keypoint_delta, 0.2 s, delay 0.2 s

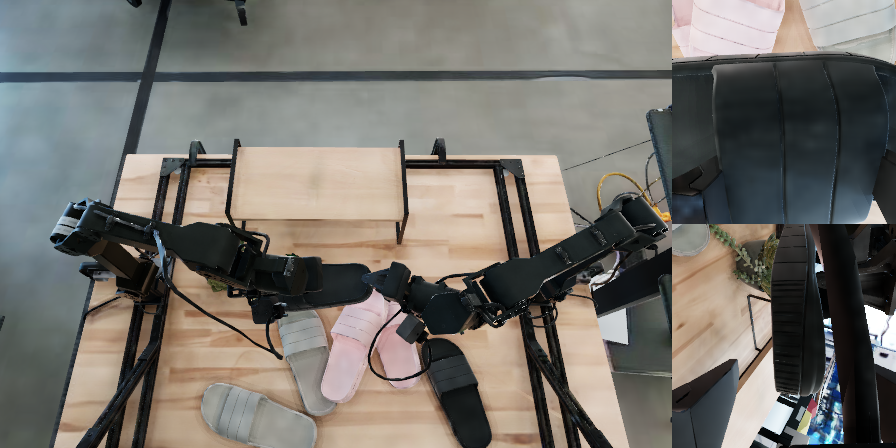R 71 780 245, -82 43 38, -46 -89 2, 59. L -87 818 258, 37 92 15, -93 37 3, 57. Camera 1047, 0 90 43, 100 0 0

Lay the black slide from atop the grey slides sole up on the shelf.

R493505504497496500501504499 L500500500520492500480508501
